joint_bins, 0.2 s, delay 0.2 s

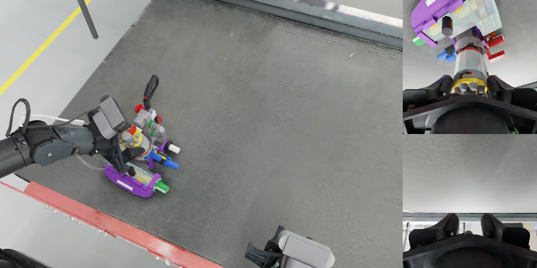R joints -20 53 -36 34 29 -42, 282 -329 179, 82 -3 -57, 3 100 0, 32. L joints -23 90 -67 -3 30 15, 383 79 151, 59 -33 -74, 60 79 12, 52. Camera 131 -195 760, 46 17 -87, 35 -94 0

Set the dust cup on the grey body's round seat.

128 128 128 128 128 128 98 128 128 131 128 124 129 32
